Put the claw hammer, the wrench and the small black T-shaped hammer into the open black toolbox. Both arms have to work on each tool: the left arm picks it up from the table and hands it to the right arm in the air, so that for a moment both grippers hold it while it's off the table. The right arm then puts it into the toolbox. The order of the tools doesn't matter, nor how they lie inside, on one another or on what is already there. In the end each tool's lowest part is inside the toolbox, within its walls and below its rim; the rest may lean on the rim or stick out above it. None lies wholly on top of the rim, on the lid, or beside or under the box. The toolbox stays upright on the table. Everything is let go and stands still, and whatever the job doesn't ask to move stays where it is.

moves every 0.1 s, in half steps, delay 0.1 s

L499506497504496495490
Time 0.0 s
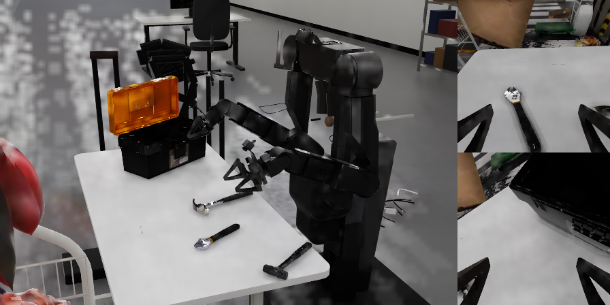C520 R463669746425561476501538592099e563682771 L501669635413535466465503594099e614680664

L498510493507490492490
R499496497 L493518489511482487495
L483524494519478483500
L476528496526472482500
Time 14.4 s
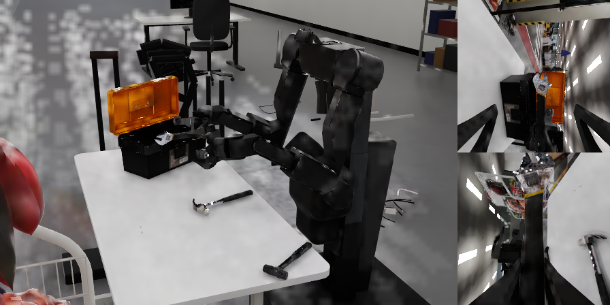C520 R468654712479517404487597520023e541675793 L473654669413523544483403518089e582675656

R468490571530492530490 L588548398461488473500
R471496568529490525490 L588550391460486471500
R469502568532492524490 L592554393460488469500
R469506568532492524490 L589552394460488471500
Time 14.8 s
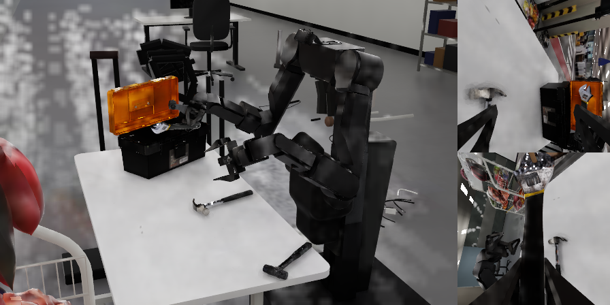C520 R462652728480534408466585539023e534667809 L489662648417548526463416539089e596671640

R472504566530490523490 L590554392460486469500e577464432
R469504568530490523490 L591554394463488468500e575460440
R468504567532490524490 L590552396465486468500
R467504569532492522490 L594552385461484467500
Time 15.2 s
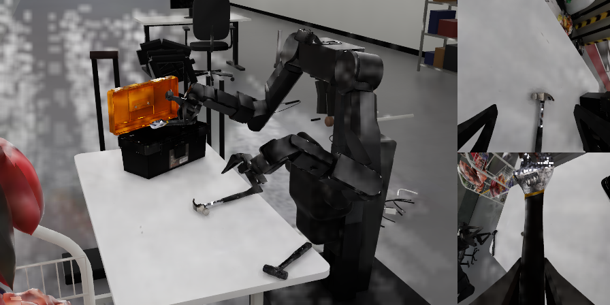C520 R458653740480550415449569552023e529658820 L503670630425566506447434553089e608665629

R467504569531492522490e481434565 L594552391463488468500
R464508570530492523490e482430563 L594554391463486468500
R459512574532492524490 L595558388462484465500
R450518574530492523490 L596560386464484464500
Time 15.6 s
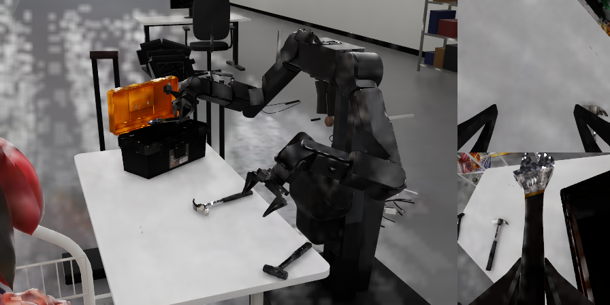C520 R452655754476565428434544561023e526647832 L520677610439576480432461561089e621655619

R445520572528492523490 L599560383464484464500
R445520565522496516490 L588552398469484468500e538466482
R450518552516498510490 L575546416476488472500e527476489
R463514531510500508490 L553534442483490481500
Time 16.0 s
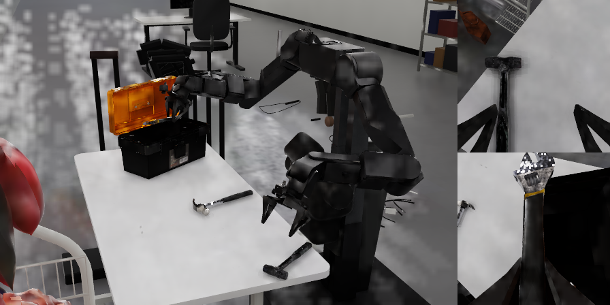C520 R442659768470575441425520563023e523639836 L534686591456579457421488560089e629648615

R474510520504500506490 L548524449486492485500
R488504510 L529514466491496488500
R492498506 L523510476495496490500
R496494499 L517506483496498492500
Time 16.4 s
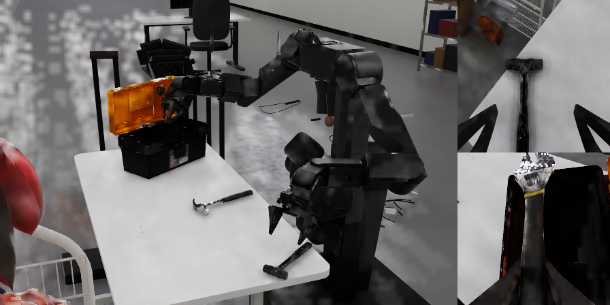C520 R439662772468577444424514563023e521637836 L539689586462579452419497558089e630647614

R496492499 L515504482496498494500
R496492499 L515502482496498494500
R496494499 L515502482498498495500
R496494499 L511502487
